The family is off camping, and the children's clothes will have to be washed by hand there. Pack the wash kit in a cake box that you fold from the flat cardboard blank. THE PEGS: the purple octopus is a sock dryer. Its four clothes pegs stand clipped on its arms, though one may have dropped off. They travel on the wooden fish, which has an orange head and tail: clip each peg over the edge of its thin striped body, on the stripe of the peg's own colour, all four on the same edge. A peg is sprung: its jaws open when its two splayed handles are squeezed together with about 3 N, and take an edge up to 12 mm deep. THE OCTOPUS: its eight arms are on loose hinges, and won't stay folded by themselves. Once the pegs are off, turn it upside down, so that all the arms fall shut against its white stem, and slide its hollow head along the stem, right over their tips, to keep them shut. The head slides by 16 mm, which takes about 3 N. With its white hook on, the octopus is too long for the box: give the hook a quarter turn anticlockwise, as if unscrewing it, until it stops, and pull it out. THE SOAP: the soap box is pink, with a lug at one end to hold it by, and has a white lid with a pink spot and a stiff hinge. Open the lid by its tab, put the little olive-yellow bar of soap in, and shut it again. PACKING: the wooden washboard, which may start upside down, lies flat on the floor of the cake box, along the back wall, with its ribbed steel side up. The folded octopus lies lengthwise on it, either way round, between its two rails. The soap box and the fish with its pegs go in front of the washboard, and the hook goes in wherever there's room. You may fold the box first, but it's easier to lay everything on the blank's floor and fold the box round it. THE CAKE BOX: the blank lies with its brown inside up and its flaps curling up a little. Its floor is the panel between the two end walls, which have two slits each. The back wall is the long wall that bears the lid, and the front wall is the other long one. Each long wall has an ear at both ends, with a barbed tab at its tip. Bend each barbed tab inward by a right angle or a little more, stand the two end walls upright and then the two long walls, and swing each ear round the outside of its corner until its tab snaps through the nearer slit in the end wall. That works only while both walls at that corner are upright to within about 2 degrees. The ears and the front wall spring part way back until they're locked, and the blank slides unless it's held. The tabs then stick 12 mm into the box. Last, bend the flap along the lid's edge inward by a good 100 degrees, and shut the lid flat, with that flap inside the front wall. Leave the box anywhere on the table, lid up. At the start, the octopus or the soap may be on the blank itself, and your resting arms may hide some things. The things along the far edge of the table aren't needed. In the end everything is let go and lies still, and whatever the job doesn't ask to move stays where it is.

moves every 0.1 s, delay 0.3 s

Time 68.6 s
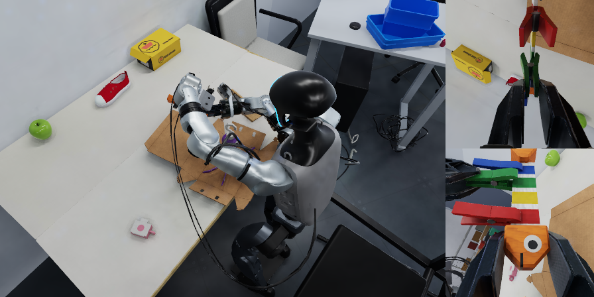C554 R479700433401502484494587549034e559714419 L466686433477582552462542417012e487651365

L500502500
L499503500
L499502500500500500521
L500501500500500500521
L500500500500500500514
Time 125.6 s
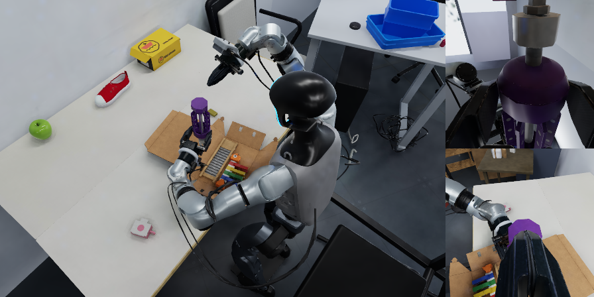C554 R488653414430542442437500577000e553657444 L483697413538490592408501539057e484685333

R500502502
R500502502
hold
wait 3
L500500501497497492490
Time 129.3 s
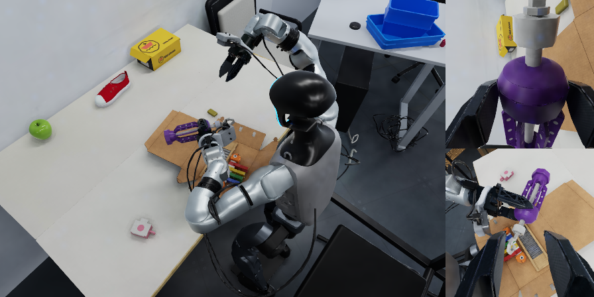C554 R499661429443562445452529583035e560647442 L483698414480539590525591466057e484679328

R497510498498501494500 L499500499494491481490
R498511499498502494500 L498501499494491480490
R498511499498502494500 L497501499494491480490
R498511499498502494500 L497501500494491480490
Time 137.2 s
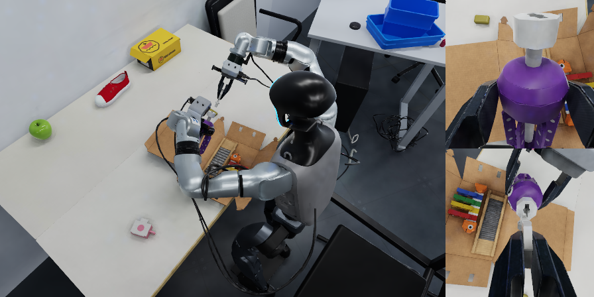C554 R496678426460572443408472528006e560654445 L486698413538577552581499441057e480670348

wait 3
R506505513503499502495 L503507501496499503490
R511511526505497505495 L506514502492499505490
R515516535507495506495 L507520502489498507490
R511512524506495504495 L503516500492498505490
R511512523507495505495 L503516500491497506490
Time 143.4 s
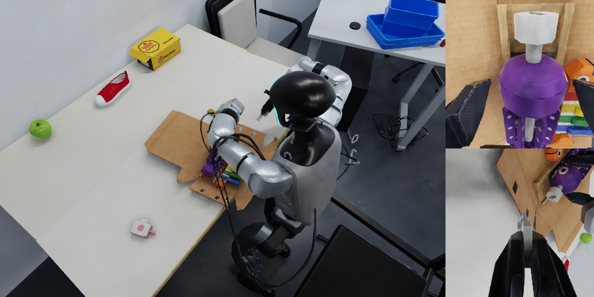C554 R536721448440571462440429463006e594676443 L500736419498600496589500454078e498673385

L502502499
L502502499
hold
hold
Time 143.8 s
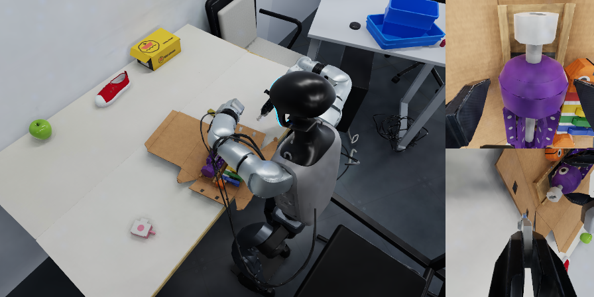C554 R536721448440571462440429463006e594676443 L500736419498600496589500454079e498673385

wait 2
L500485501
L499470502502500501500
L498459502
L501471501
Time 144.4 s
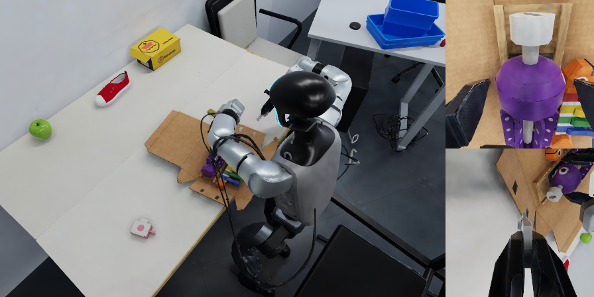C554 R536721448440571462440429463006e594676443 L500736419498600496588499453079e498674385

L498475508509500501500
L493474515517499502500
L491473522523500504500e484492484
L492478524523501504500e486496485
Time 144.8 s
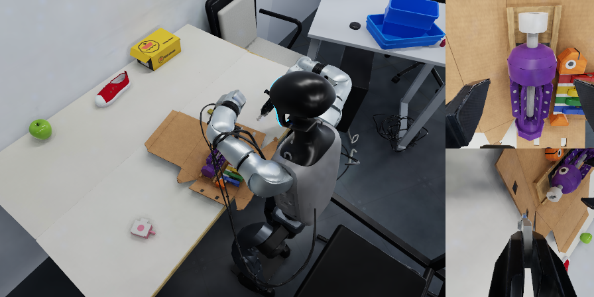C554 R536721448440571462440429463006e594676443 L500725420497600499588502453079e497666384

L493482522523500503460
L490481522524499504460
R492503488503498498495 L489481517522498503465
R484505475505497497495 L488479515520497503484e489499483
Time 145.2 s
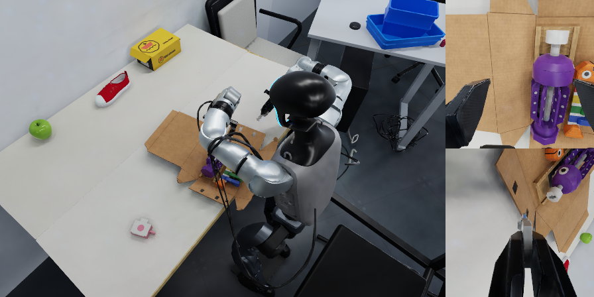C554 R536721448440571462440429463006e594676443 L495718426492597522589517457072e492665379

R480505467505496496495 L488480512518496503494e491496485
R480506464504496497495 L488481509516495502500
R479506464504497497495 L486482507516494502500
R479505464503497498495 L485481506515494501500
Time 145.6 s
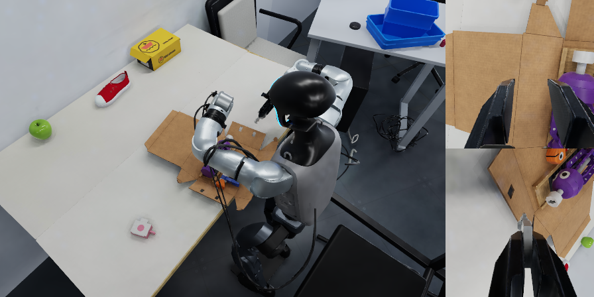C554 R533722444443574465439433458006e595675443 L490713431486589544589530466031e487667373

R479504463502498500495 L484479506516493502500
R480505463502499500495 L483478505516493502500
R481504464502499501495 L484479504515493502500
R482503464 L482479501515492502500
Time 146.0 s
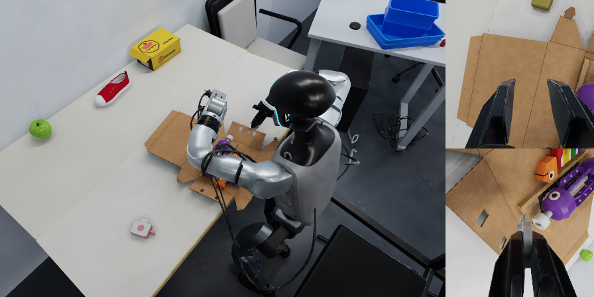C554 R527723434447578467439437452006e594677444 L485709432481581555590537478031e484668368

R483503464501501501495 L480480498515491502500
R484502464501501502495 L480481497514490502500
R485502464499502502495 L479482493513489501500
R485502463498502502495 L476485487513488501500
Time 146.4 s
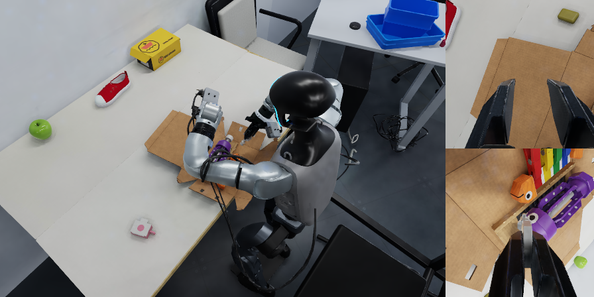C554 R519724420446578468440438450006e588685444 L477703432472570566591542495031e482670362

R486502463497503502495 L475486484512488501500
R487502462495503503495 L477486485512488501500
R488503461494503503495 L476485484511488501500
R489502462494503503495 L476486483511488501500
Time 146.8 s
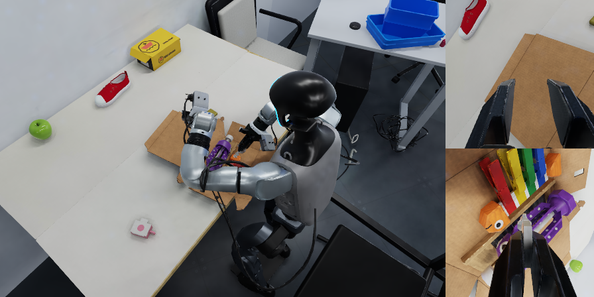C554 R513725407444576467439435454006e581695442 L468700427460561569589543514031e480673355

R494508476496502502495e493523480 L475488479510486501500
R499513489e503514486 L474491475510485501500
R500514497 L476492477509487501500
R498508496 L480496475508487500500
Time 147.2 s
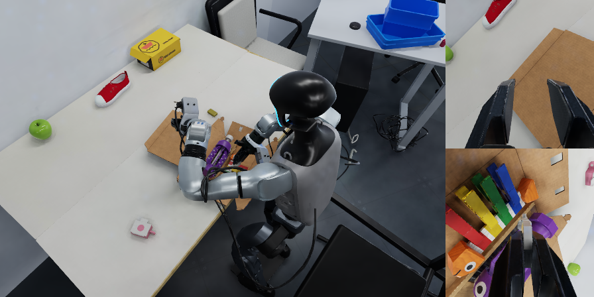C554 R508727395441572463439431462006e575705436 L459699420449554567585541532031e480675347

R500507495 L482499471506487499500
R501507494 L482503467505486498500
R500505494 L487499479505491499500
R500503494 L488500479505491499500
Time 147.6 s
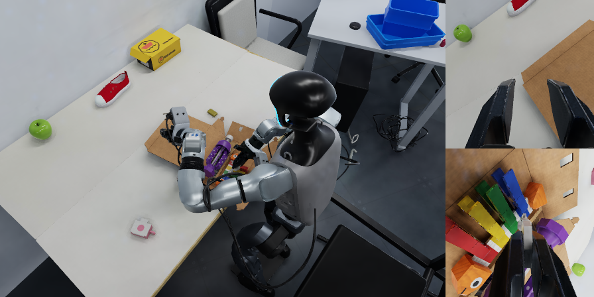C554 R508731394441572464438431463006e576708434 L451700410438550561579538549031e481677340

R501502494 L485502473504489499500
R501502494 L483505466503487498500
R502501494 L488500477504491499500
R502501495500499500515 L491502477504491499500
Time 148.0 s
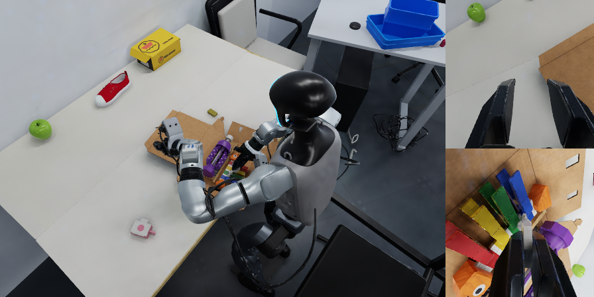C554 R508733394440572464439430463006e577708433 L446703400432551553572534560031e483678333

R502500495500499500515 L492507472503490497500e509502483
R501499494500499500511 L492511466502489496500e511501480
R500498495 L493503478503492498500
R500498496 L495502478503493499500
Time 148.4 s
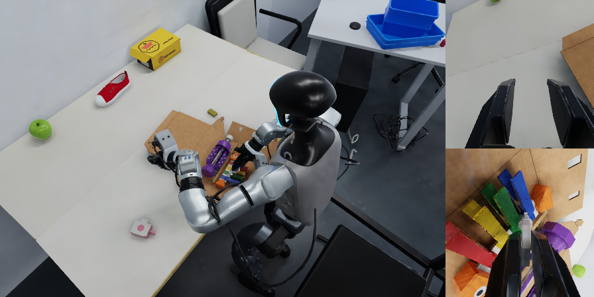C554 R508734394441572464438431463013e577708433 L442707389428553544565531569031e485677326

R500499498 L497508474503492497500
L498514466502490495500
L497506479503493497500
L497505479503493497500
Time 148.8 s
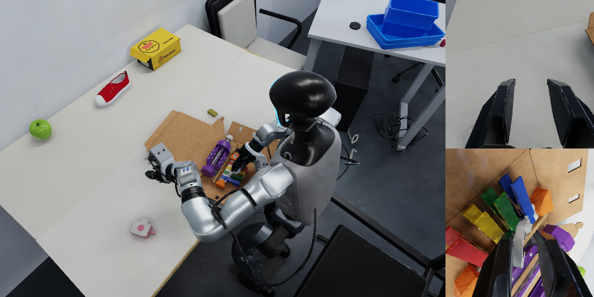C554 R508734393441572464439431462020e576708433 L440713379426557536559527576031e488677321

L498509474503492496500
L498514466503490495500
L497506478504493498500
L498505478506493498500
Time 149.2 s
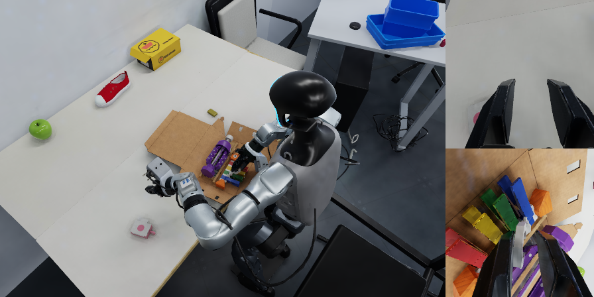C554 R508734393441572464439430462020e576708433 L441719369428562530553523582031e492674316

L501507473507491497500e511489491
L502510468508490497500e511488491
L497500481508493500500
L494495488508494502500
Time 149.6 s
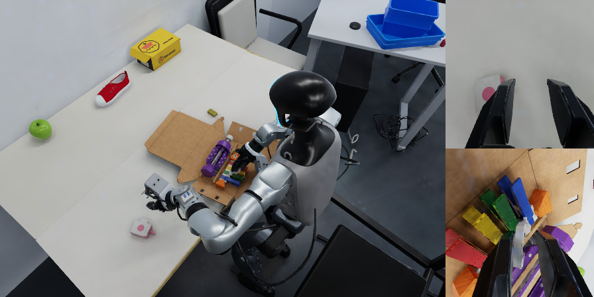C554 R508734393441572464439430462020e576708433 L442725357430567524546517587031e495670313

L497499486507495500500
L499503484505495499500
L497500488505495500500e507504493
L498500491504496500500e509510489
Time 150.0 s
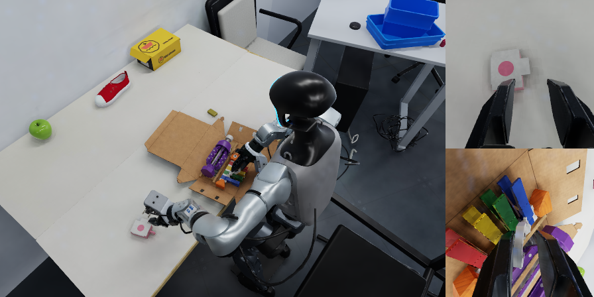C554 R508734393441572464439430462020e576708433 L443729348430568522537508592031e498667311

L497499492502498501500
L495496495
L498500493501499501500
L500502492501498500500e509510492
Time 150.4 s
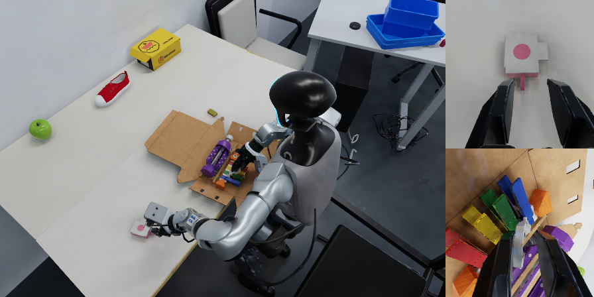C554 R508734393441572464439430462020e576708433 L444731343431569521530502595031e500667309

L499501492e510513490
L500501494499500500500
L498498497
L499499498
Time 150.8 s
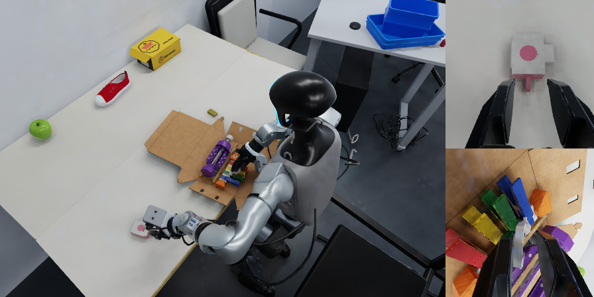C554 R508734393441572464439430462020e576708433 L444732341430568521528499596031e502669307

L499499497
L499499498
L499499498
hold
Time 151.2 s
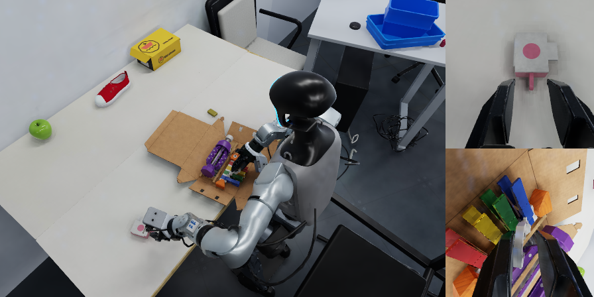C554 R508734393441572464439430462020e576708433 L444732340430568521528499596031e503671306

hold
hold
hold
hold
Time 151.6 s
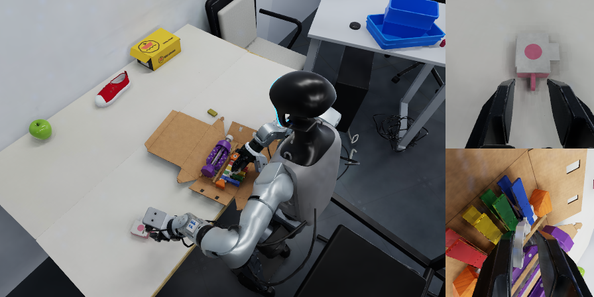C554 R508734393441572464439430462020e577708433 L444732339430568521528500596031e503671306

R506499504 L498507502
R511498507 L495513504
R514496509 L495519503
R512495507 L499522499498500497500
R509495506 L500519498498500497500e501521501
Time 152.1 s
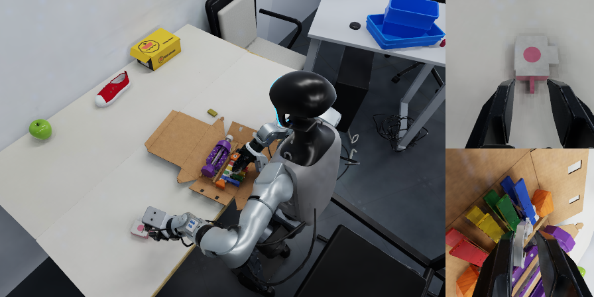C554 R509734394441572464439431462020e578708433 L442732341429567522529500596031e503672306

R507496505 L501515499e503518500
R507497505 L500511499
R508497505 L498506501
R507497505 L500508501
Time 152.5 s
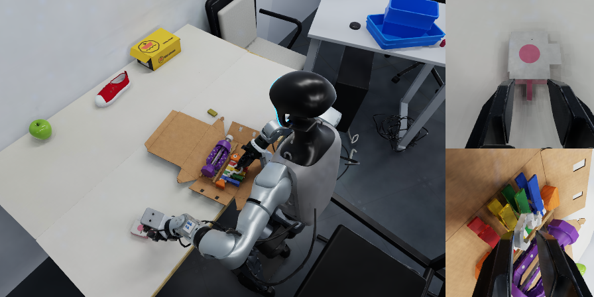C554 R513733396441572464439431462020e583705435 L441738341430569521528499596031e502679307

R506498504 L501508502
R503498502 L501505502
R501499501e504502496 L501504502
Re503503496 L501503502
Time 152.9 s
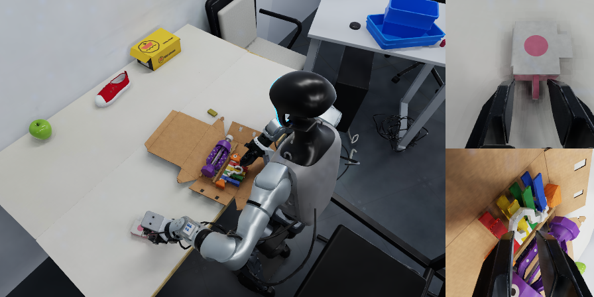C554 R516733398440572464439430462020e586703435 L441741340430569520528501596031e503683307

L500502503
R500501503 L500500503500501500469
L501500503501501500469
L501500503501501500484
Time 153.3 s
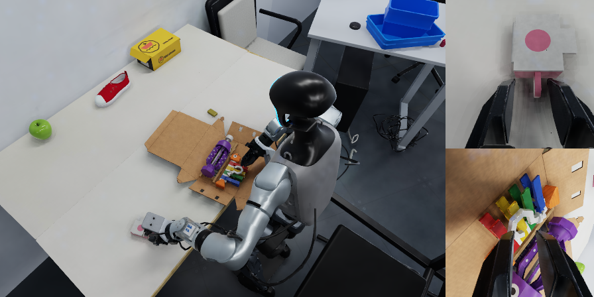C554 R516732398440571463439430463020e587704435 L441742340430569519528501596031e503684307

L501500503
L500500502
L500500502
hold
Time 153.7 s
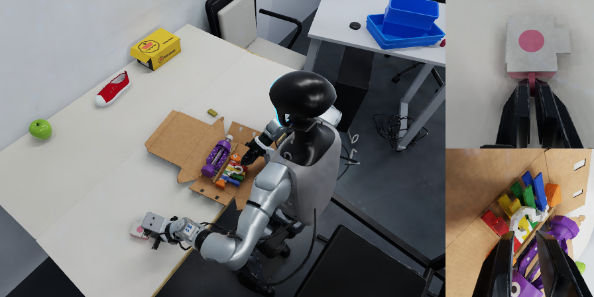C554 R516732398440572464439430462020e587704435 L441742340430569520528501596005e503684307

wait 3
R504486504495502499500 L500480507500502500496
R506472509491505498500 L501460514501504500496
R504472508487506497500 L502463529504509499496
R499481506485507497500 L501476541507513498496
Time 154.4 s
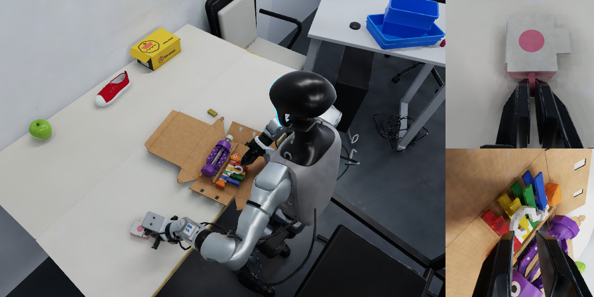C554 R517732399440572464439430463020e587703435 L441742341430569521529501596005e502683307

R498490505487507496500 L500488538506513498496e494509506
R497493507487508496481e503504496 L503494534504513497496e494513507
R496493507487509496481e502505495 L503496534503514498496
R496494507488508496493 L501494532503513499496
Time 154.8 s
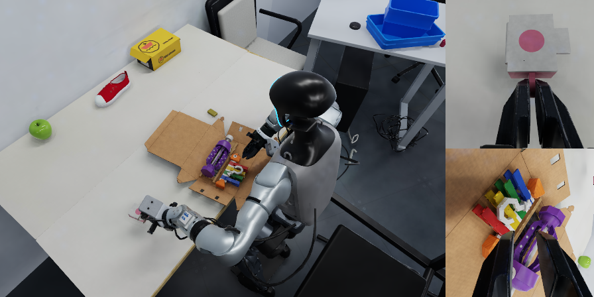C554 R518724401440568457434428477020e589700437 L440730352433567532541496591005e500677308

R495493508488508496500 L504498532502514498496
R495494507486508495500 L505497534502515498496
R496495507487508496500 L505497530502513498496
R496494507486508495500 L509498528501514498496
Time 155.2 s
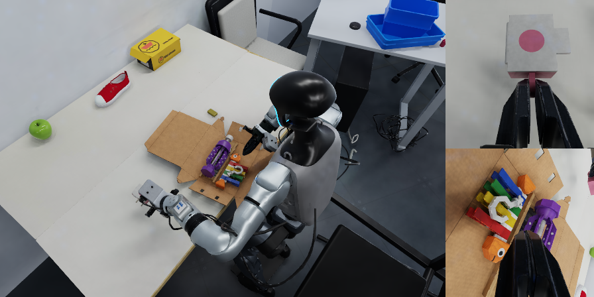C554 R516722403439564453430429495000e590701436 L441728365441566547555490583005e497681311

R495493508485509495500 L513495531502516499496
R496494506488507496500 L510494524502513500496
R496493507487508496500 L513494523501514500496
R495493508485509495500 L516491528502516500496
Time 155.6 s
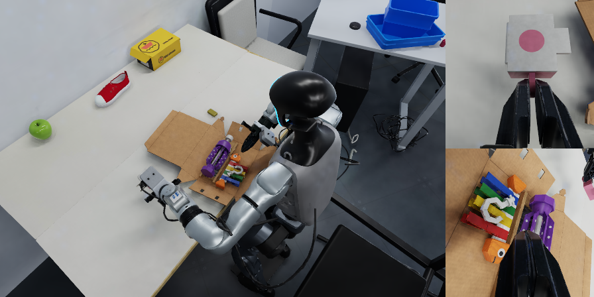C554 R515720405438559448427433513000e590702435 L443726378452564560569485571005e493683316

R496494507488508496500 L513492523502513500496
R496495507488508496500 L515492523501514500496
R496493508485509495500 L518490527502517501496
R496495506488507496500 L513491521502513501496
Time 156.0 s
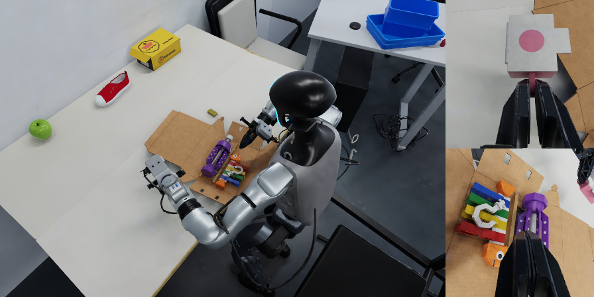C554 R513717406435553445426440530000e589703435 L448723387464562570581484556005e490684320

R496494507487508496500 L516493517500514501496
R495493508485509495500 L521489520500517502496
R494491510482511494500 L528486524501521503496
R494491510481511494500 L532488521500522503496
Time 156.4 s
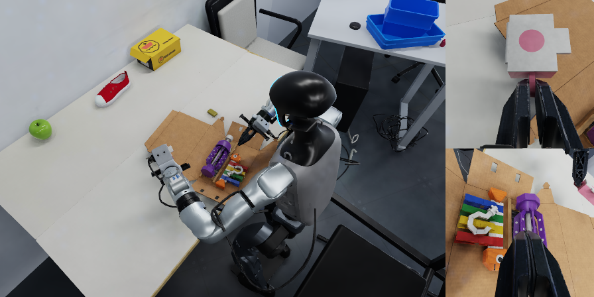C554 R512715408433547443426450545000e589704434 L454721395477561576590483541005e488685323

R494491510481511494500 L533488518499522503496
R494491511481512494500 L534487517499522504496
R494491511481512494500 L536488512498522504496
R494491511481512494500 L537489508497522505496
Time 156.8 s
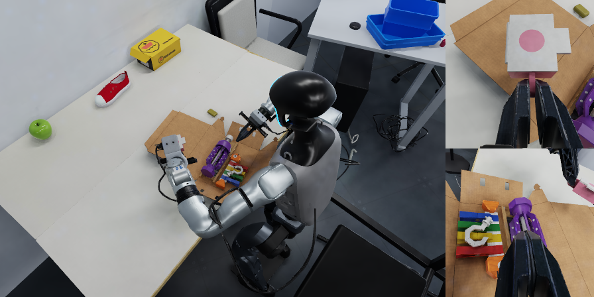C554 R510712410429539442430466562000e588706432 L463717403494560580597486518005e486683327

R494492510482510494500 L536491503497520506496
R495493509485509494500 L532492499497516506496
R496494507488508496500 L527493498497513505496
R497496505493505497500 L516494499498508503496
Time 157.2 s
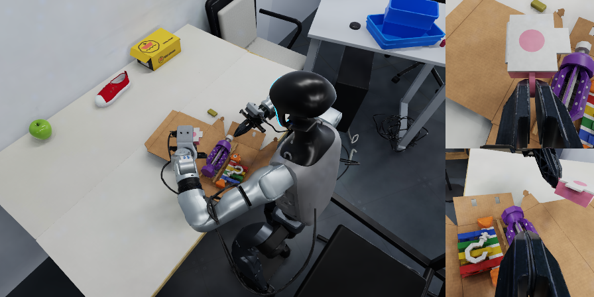C554 R508709413423531443438487577000e587707431 L476713407513562577599491491005e484682329

R499497502497502499500 L513495500499507503496
L512496499499506503496
R499499501 L512495500499506503496
L510495499499505503496
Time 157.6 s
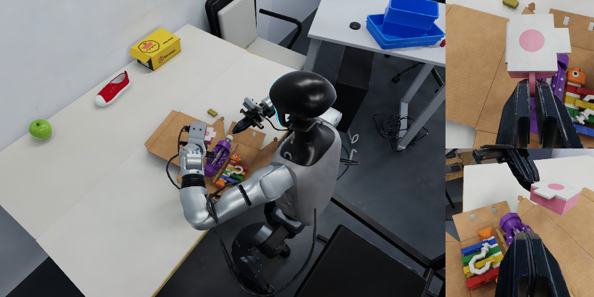C554 R507707415420527446444501583000e586709430 L485711407521565573597495477005e484680330

L509495500499505502496
L509496500499505502496
L508496500500504502496
L509497500500504502496
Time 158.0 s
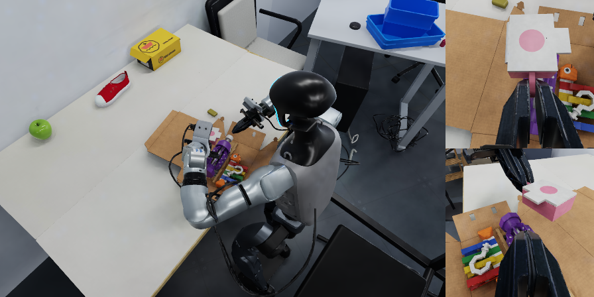C554 R507707415420527446444501583000e586708430 L488711406523567570596497471005e483679330

L506496501500503501496
L502497501
L501497501
L500498501
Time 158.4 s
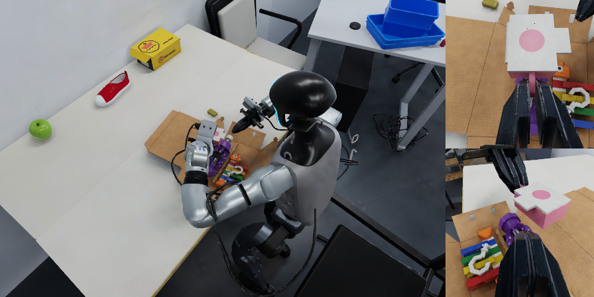C554 R507707416420527446444501583000e586708430 L491710406526568568594499466005e483678331

L500497501
L500497502
L500497501e500504502
L500498501
L499499501
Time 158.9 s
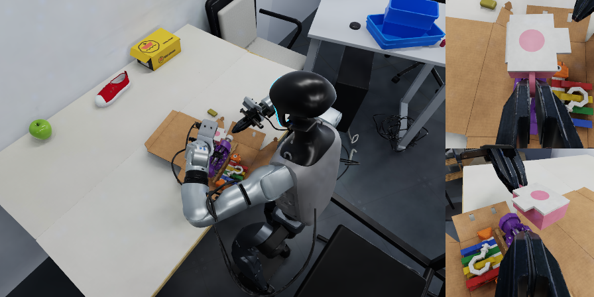C554 R507707416420527446444501583000e586708430 L492710406526569568594499465005e483678331

hold
hold
hold
R492500496501499498500
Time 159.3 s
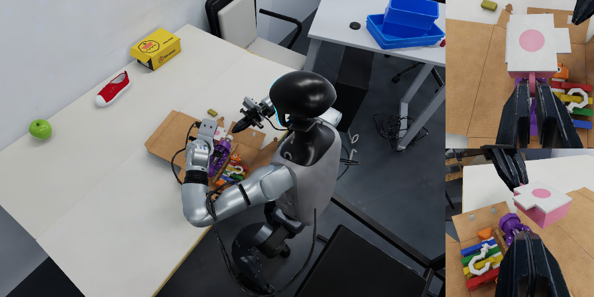C554 R507707416420527446444501583000e586708431 L492709406526568568594499465005e483679331

R483501492501499496500
R481503488500499496500
R483506487499500497500
R489506492
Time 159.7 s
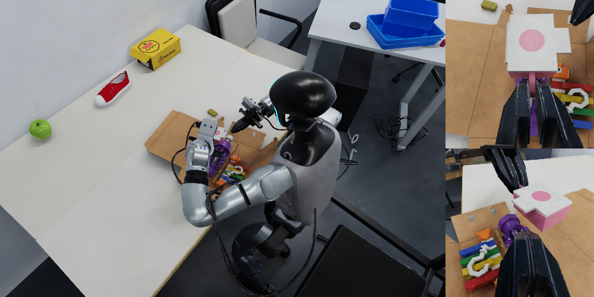C554 R505706415421528446444500583000e584708431 L492709406526568568594499465005e483679332

R493503495
R496495498
R496488499
R495484500
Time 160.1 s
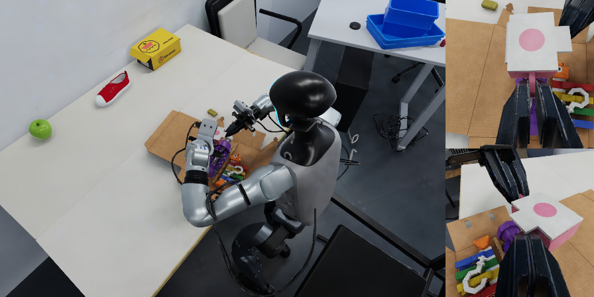C554 R500707411422530446444502582000e578709432 L492709406526569568594499465005e483679332

R493481501
R491483503
R489485504
R488488505
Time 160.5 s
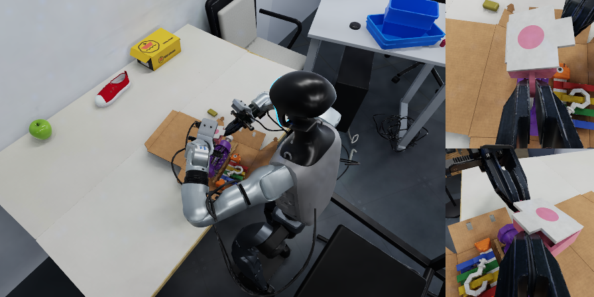C554 R499705411422531445443502582000e574708434 L491709406525569568594500466005e483679332

R487489506
R487491506
R488494505
R489497504
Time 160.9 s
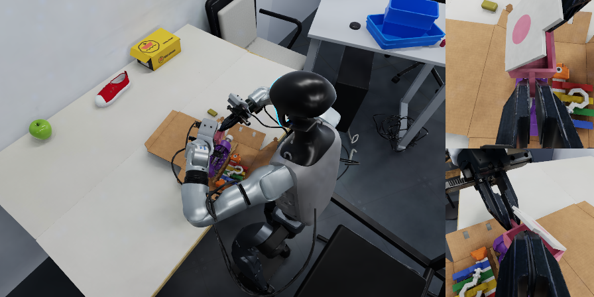C554 R495699412422531445443501582000e569706436 L492709406526568568594499465005e483679332

R493498503
R493498503
R491498503
R489498504
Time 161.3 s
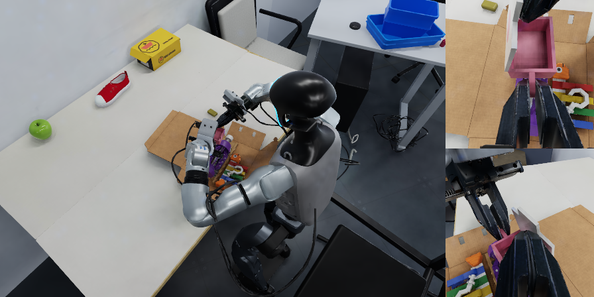C554 R492698413422530445443502582000e565704437 L492709406526568568594499465005e483679332

R490498504
R493499503
R495498502
R497498502
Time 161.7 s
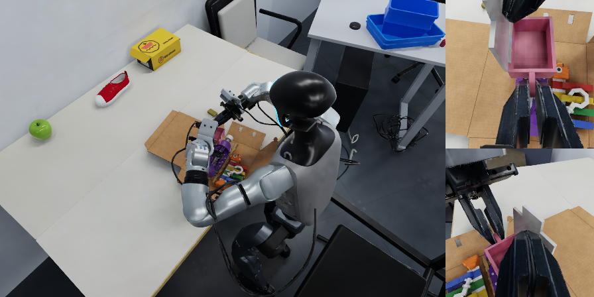C554 R489698414422530445443503582000e564703437 L492709406526568568594499465005e483679332

R498498501
R498498501
R498498501
R498498501
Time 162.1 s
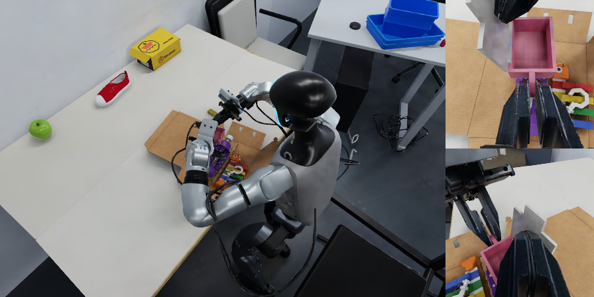C554 R488698414422530445443503582000e563703437 L492709406526569568594499465005e483679332

R498498501
hold
hold
hold
hold
